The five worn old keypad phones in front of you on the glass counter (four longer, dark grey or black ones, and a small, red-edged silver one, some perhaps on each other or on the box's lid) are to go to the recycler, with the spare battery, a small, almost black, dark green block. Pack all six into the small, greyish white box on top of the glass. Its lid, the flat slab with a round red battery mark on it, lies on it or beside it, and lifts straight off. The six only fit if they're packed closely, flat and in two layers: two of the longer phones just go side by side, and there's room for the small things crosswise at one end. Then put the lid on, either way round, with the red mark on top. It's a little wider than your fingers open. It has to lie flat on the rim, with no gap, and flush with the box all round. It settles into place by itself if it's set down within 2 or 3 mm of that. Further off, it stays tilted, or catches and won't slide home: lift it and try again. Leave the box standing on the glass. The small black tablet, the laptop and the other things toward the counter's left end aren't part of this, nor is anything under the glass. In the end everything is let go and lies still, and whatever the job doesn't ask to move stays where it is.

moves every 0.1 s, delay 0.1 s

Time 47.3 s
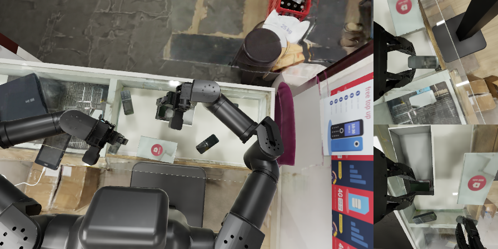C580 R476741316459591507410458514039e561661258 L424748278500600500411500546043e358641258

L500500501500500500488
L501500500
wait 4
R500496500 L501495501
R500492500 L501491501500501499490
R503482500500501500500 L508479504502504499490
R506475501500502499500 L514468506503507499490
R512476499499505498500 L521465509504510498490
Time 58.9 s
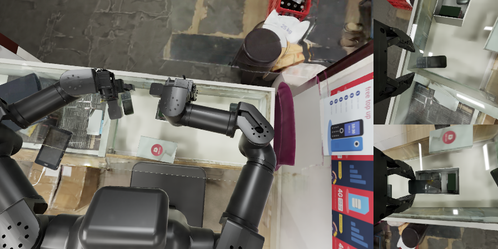C580 R507728311514599496518501598047e552649267 L429735332496598521402500482066e369646268

L496505502500497500500
L496505502500497500500
L497504502
L499502501
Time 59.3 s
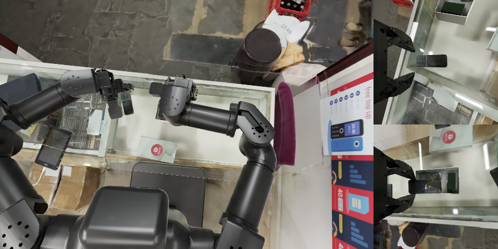C580 R507727311514599497518501598047e552648268 L428737333495598520402500479066e369647268

hold
hold
hold
hold
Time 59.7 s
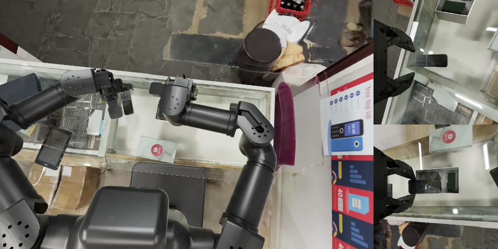C580 R507727311514599497518501598047e552648268 L427737333495598520402500478066e369647268

R499502500 L501503500
R499504500 L502505500
R499510500 L503509499
R499515500 L503512499
R498517499 L502513499
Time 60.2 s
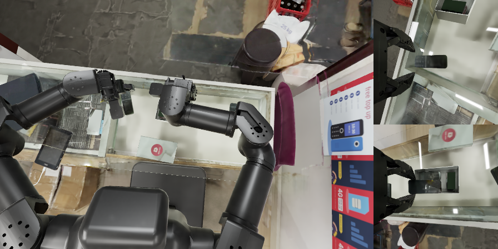C580 R507730312514599497517500598047e551649267 L428740333495598521402500478066e370648268

R499516499 L501511499
R499513499 L501508500
R499510499 L501506500
R499508499 L501506500
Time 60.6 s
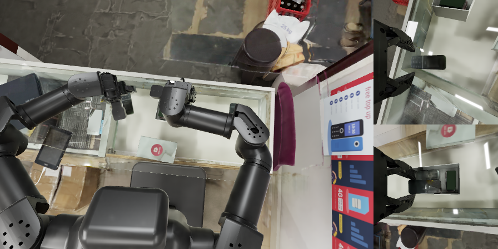C580 R507735311514599497518500598047e550653266 L429744332495598521402500478066e371649269

R500507500 L500506499
R500507500 L500506499
R500507500 L500506500
R499506500 L500505500
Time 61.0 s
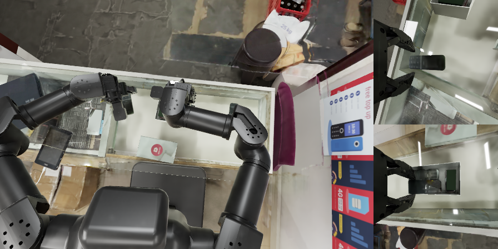C580 R507738311514599497517500598047e550655266 L429746332495598521402500478066e372650269

R499504500 L500504500
R499502500500500501514 L500502500500500499466
R500501500500500500511 L500500500500500499466
R501501500500501500509 L498500500500500500473
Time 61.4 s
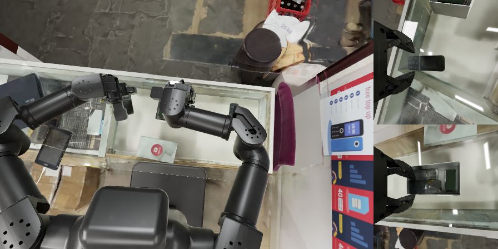C580 R506739311514599497517501598051e549656266 L430747332496598521402501479052e372651269

L498500500500500500488
L498500500500500500488
L499500500500500500488
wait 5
R501495500500499500500 L500495500
R502490500500498500500 L501490500
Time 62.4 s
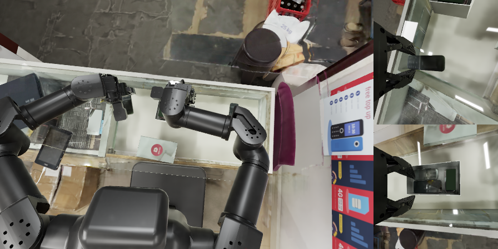C580 R506739311514599497518501598057e551655265 L429747332496598520402500479045e372650269

R507484501500494500500 L506476499500504500490
R512481502500491501500 L512465499501508500490
R519482502500488501506 L518462499503511499490
R522486502500485501506 L522465496503514499490
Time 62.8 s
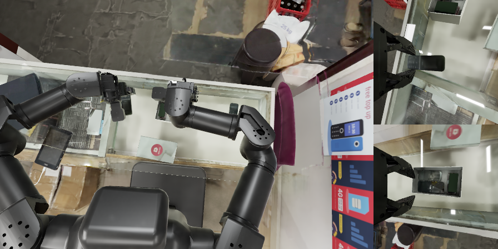C580 R510732312513599499505500600058e557651264 L433737330498598521401500488045e371647269

R518491501500489501500 L516476496502511500490
R520496501500489501500 L519484496502512500490
R522499501500484501500 L525488492503517499490
R528499502500482501500 L532492489503521499490
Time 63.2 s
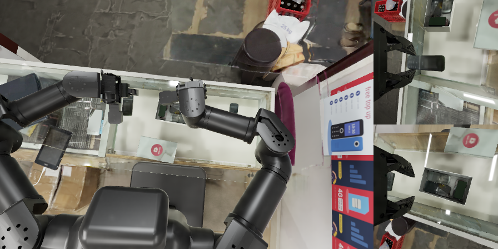C580 R517730313511599501484500599063e567647260 L440730327503597524400501509045e371643271

R529499501500482501500 L530496489502520499490
R530499501500483501500 L531498488502520499490
R529500501499482501500 L530498489503520499490
R529500502499482501500 L531498488502520499490
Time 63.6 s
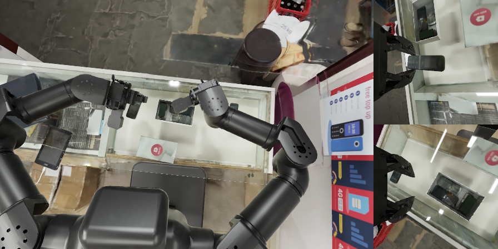C580 R526730313508600503461500592063e577644253 L450730323510596525406501534045e375642273

R530499503499483501500 L530498488502520499490
R530499503499483501500 L530498489502520498490
R530499503500483501500 L530498488502520498490
R529499503500482501500 L530498488502520498490
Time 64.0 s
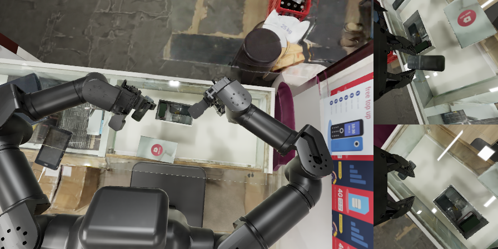C580 R537730314504600504435500576063e584640247 L463730318520595523421501562045e381641277

R529499502499482501500 L530498488502521498490
R529499503499483500500 L530497488502520498490
R529499503499483500500 L531496488502520498490
R528499503498482501500 L532496488502520498490
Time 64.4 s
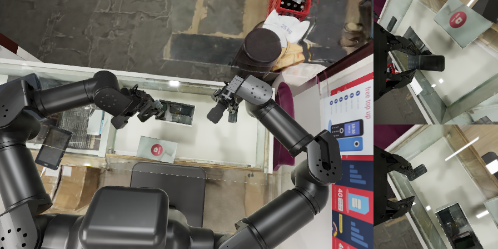C580 R546730315502600504418500558063e586638245 L473730313527594519440501580045e386641279

R528499504498482500500 L531497488502520497490
R527503504499482500500e493502508 L531497488501520497490
R525507503499482500500e490504511 L530497487501520498490
R521513502498485501500 L530497487501520498490
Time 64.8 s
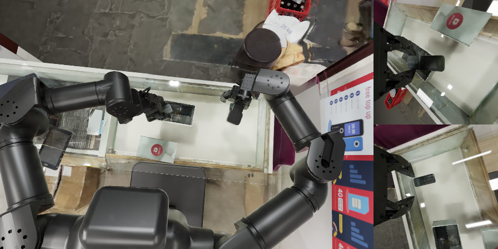C580 R557731316501600502406500533063e585637247 L484730308535593512465501594045e393640282

R517515502498487501500 L529498487501520498490
R511513502499491500500 L528498488501519497490
R505509501499495500500 L524498490500516498490
R501507500500497500500 L519499492500512499490
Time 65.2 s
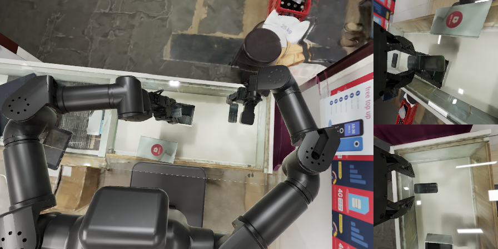C580 R564737316500600500401500517063e580638251 L496729303540592500494502600045e400637284

R500504500 L512498497501507499490
L510499497500506499490
L510499496500507499490
L511498496500506498490
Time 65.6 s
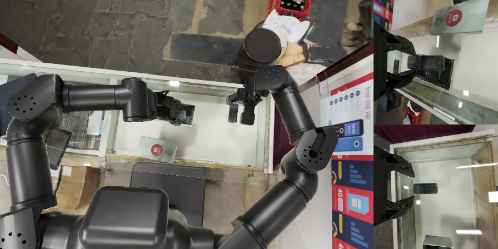C580 R564738316500600501401500516063e580639252 L499729302540591497503502600045e403636285

L509498497500505499490
L509499497501505499490
L508498498501504499490
L507498497500504499490
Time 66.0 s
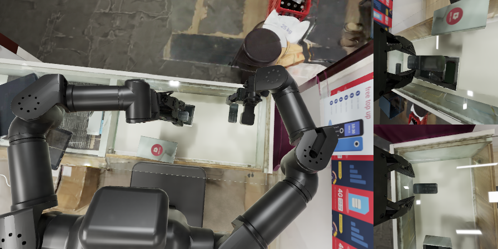C580 R564738316500600501401500516063e580639252 L502729300541591494511502599045e406635285

L508498497500504499490
L507499498500503499490
L505499499
L503498500
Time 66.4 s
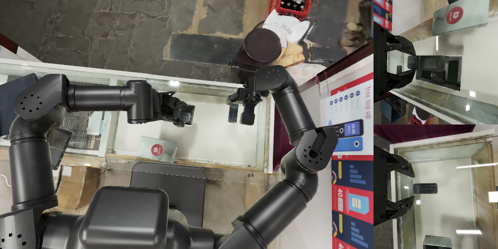C580 R564738316500600501401500516063e580639252 L504729300541591492514502599045e407635285

L503498499
L503498499
L503498499
L502499500
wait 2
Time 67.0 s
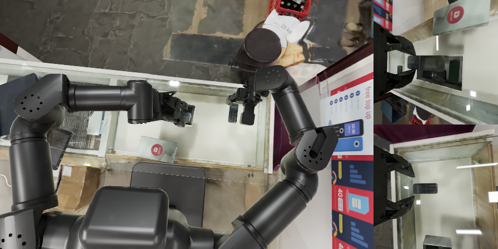C580 R564738316500600501401500516063e579639252 L504729300542591492514502599045e407635285

hold
R499502501 L501501500
R498505501499499500500 L501503499500501500490
R497510501 L501508499
R496513501 L501513499
R497513500 L501515498500501501490
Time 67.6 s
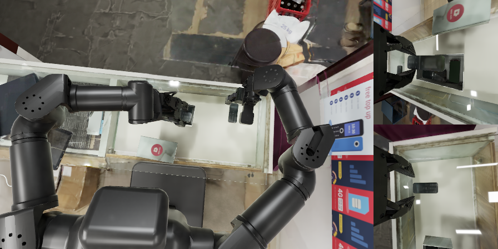C580 R563740317500600500401500515063e578640253 L505731300542590492515501599045e408635285

R498511500 L500514498
R499509500 L500512498
R499507499 L499510499
R499507499 L500508499
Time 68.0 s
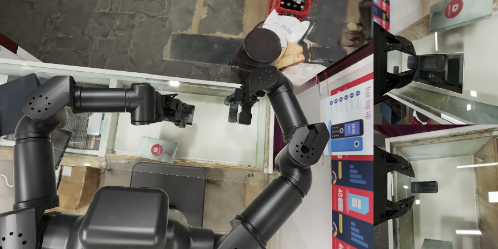C580 R563744317500600500401500515063e577642254 L505735299541591492516501599045e409638285

R499507499 L500507499
R499508500 L500508499
R499506500 L500506500e498509499
R499504499 L500505500e498509499
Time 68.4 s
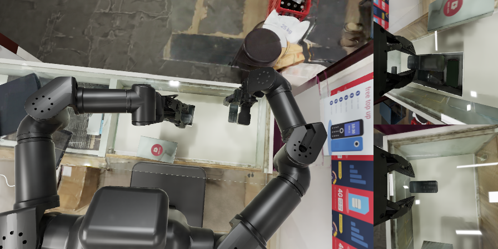C580 R563746317500600500401500515063e576643255 L505738300541591493517501599045e409639285

R500504499 L500503498
R500503499500499500465 L499502500500499500514
R500502500500499500465 L499501501500499500512
R500501500500499500472 L499500501500500500509
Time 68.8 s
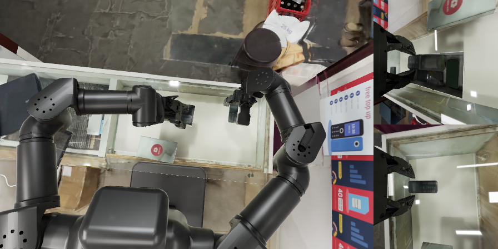C580 R563747317500600500401500515041e576643255 L506739299541591492517501599052e409641285

R500501499499500500487
R500501499499500500487
R500501499500499500487
hold
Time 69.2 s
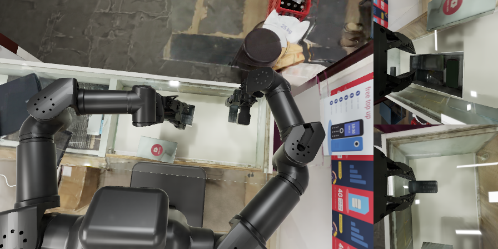C580 R562747317500600500401500514041e575643255 L505739299541591492517501599055e409641285

hold
hold
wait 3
R500496499 L499496499500499500500
R499492499 L498492499
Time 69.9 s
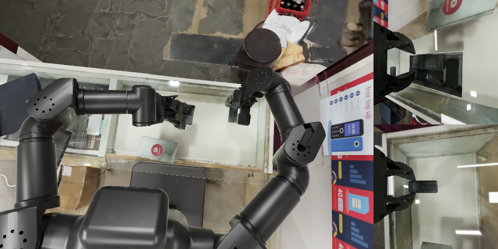C580 R562747317499600500401499514041e576643255 L505739299541591492516501599055e409641285

R495480501500497499490 L495485497500496501493
R490469503501494499490 L491480497499492502493
R482465504503489500490 L487481494498489503490
R479466504504486501490 L484484492498487504493
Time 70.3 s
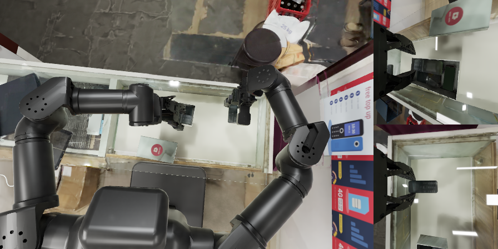C580 R559740316500600499400500508041e577640254 L502734297539592494508503600050e406639285

R485476504503490501490 L489490493499491502500
R482483505503489500490 L487496492498490502500
R475487502503484500490 L480500489497485504500
R466490502504481501490 L477500487496483504500
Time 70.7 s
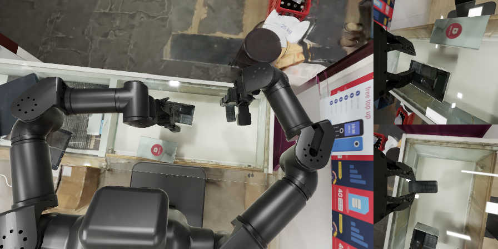C580 R551732316500600503401500487041e578636254 L494731293535594499487506599044e401641284

R466494503504481501490 L478499486495484504500
R466496502503480502490 L477500487495483504500
R465497501503480502490 L477500487495483504500
R465497501503481502490 L476501487494483503500
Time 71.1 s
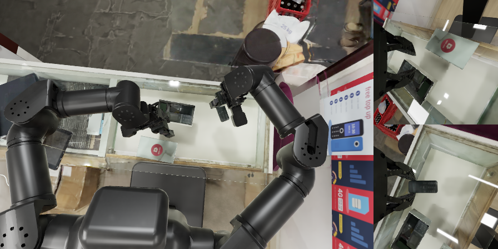C580 R538731316497600507408500460041e575635257 L485730288530596500462512592044e394644281

R465497500503481502490e491492509 L476502487494483503500
R465497501503480502490e490489509 L475502486494482503500
R468496502503480501490 L475502485494482502500
R467496502503481502490 L475502485494483502500
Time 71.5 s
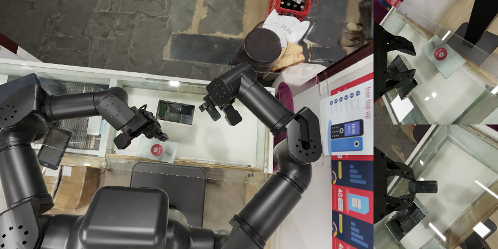C580 R527732315493599508420499440041e572634259 L477730283527596499442517580044e386645278

R466496501503481502490 L475502485494483502500
R467497501503480502490 L476501485493482501500
R466497501503480502490 L475501484493482501500
R467497500502481503490 L475502484493482500500
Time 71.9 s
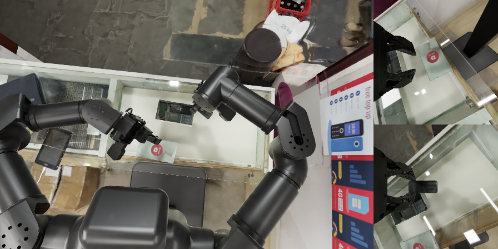C580 R515731315488599508439499420041e568632262 L467730278526597497423522560044e374646271

R467497500502481503490e487488508 L476502483493482499500
R470497501502482502490e487488508 L476504485494483500500
R475496501502484501490 L480504487495486500500
R479496502502487502490 L484504488495489499500
